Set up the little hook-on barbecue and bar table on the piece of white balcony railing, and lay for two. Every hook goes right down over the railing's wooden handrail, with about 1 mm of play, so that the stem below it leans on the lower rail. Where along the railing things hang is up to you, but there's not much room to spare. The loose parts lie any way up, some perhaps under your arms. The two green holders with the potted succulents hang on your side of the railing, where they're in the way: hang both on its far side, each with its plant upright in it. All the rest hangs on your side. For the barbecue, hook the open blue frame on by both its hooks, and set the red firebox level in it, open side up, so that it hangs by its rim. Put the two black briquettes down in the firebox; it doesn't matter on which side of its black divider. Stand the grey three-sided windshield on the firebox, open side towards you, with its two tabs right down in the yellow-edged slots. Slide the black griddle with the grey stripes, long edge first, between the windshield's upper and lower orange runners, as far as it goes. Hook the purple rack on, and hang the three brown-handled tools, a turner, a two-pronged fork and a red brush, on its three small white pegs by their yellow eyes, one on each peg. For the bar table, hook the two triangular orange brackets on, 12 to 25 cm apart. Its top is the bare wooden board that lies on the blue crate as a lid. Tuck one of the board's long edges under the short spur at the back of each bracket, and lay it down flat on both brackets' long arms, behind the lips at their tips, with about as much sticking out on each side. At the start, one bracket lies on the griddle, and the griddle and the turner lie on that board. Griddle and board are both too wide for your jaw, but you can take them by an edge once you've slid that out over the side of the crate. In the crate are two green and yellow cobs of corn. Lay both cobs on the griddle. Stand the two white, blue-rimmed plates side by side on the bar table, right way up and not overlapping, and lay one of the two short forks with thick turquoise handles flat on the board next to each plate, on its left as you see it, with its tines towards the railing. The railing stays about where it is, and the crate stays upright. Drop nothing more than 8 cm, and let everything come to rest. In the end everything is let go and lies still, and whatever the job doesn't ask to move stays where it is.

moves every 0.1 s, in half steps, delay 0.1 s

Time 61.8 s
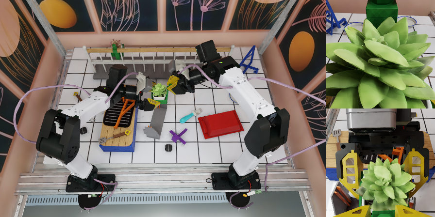C561 R508673367414551497498502600018 L500690367596529503503499400060

R500498500499500502491
R500498500499500502491
R500498500499500502491
hold
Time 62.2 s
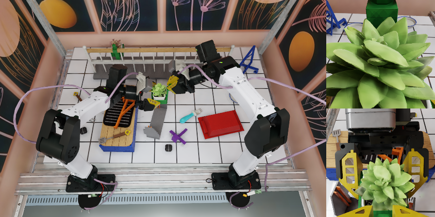C561 R508673367414551497498501600016 L500690367596529503503499400060

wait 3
L499500502500500500515
L499500502500500500515
L500500500500500500512
L500506500
